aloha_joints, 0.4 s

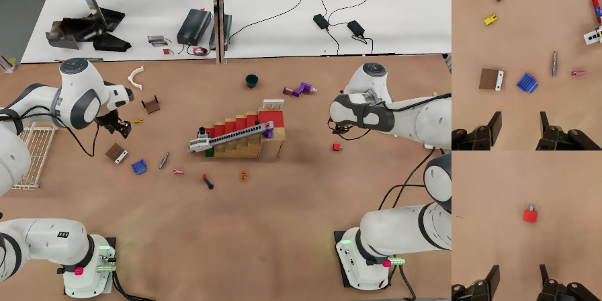R joints -2 -7 10 -146 3 140 97, 451 -458 177, 2 1 -100, -100 1 -2, 53. L joints -4 -26 -19 -143 -8 118 6, 380 374 288, 0 0 -100, -37 -93 0, 51. Camera -157 -10 1206, 44 0 -90, -2 -100 -1
[-0.062, -0.451, -0.334, -2.504, -0.145, 2.061, 0.107, 0.59, -0.036, -0.126, 0.175, -2.540, 0.053, 2.446, 1.689, 0.60]

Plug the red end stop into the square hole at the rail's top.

[-0.062, -0.451, -0.334, -2.504, -0.145, 2.061, 0.107, 0.59, -0.097, -0.018, 0.145, -2.610, 0.006, 2.604, 1.788, 0.60]
